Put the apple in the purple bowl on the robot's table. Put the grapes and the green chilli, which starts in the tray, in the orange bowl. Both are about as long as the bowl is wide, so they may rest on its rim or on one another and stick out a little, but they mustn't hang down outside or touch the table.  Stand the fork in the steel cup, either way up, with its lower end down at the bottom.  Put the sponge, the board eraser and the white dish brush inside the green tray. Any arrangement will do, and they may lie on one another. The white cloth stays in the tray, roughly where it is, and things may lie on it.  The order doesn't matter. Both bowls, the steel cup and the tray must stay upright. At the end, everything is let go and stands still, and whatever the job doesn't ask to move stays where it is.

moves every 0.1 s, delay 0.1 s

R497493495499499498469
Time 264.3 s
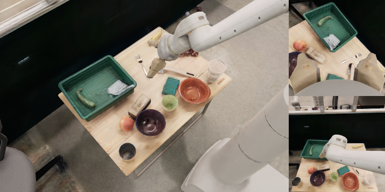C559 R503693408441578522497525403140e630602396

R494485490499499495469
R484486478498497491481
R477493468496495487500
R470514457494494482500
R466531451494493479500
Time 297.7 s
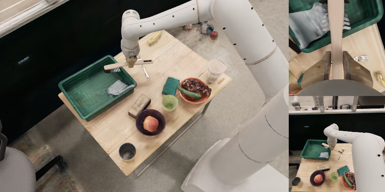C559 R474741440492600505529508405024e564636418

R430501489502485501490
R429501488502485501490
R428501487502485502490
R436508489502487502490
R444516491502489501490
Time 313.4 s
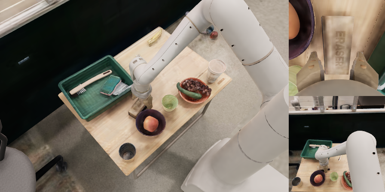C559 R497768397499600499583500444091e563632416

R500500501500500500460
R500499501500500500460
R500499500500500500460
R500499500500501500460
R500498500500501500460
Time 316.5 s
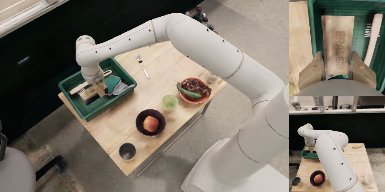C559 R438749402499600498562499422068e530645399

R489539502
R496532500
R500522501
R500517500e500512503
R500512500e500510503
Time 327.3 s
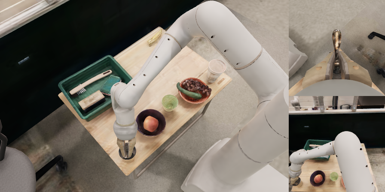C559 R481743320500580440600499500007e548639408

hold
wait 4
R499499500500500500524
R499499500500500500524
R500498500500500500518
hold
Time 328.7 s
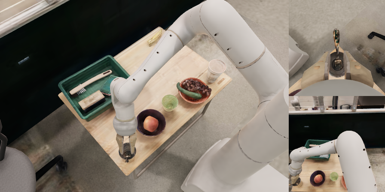C559 R481734325501580440600499500030e552635409

R499456524
R498467517
R498478511
R500490505
R500495502
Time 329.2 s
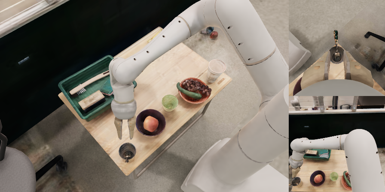C559 R480721333500580440600499499030e560629410

R501498500
hold
hold
hold
hold
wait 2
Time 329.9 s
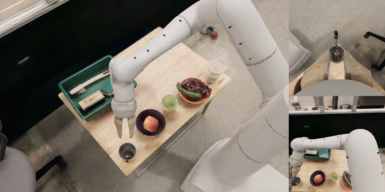C559 R480720333500580440600499500030e560628410

hold
hold
hold
hold
hold
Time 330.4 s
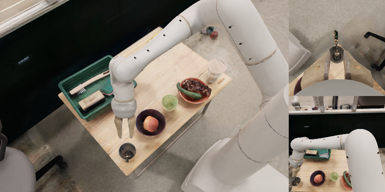C559 R480720333500580440600499500030e560628410

hold
hold
hold
hold
hold
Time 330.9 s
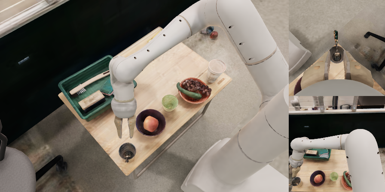C559 R480720333500580440600499500030e560628410

done
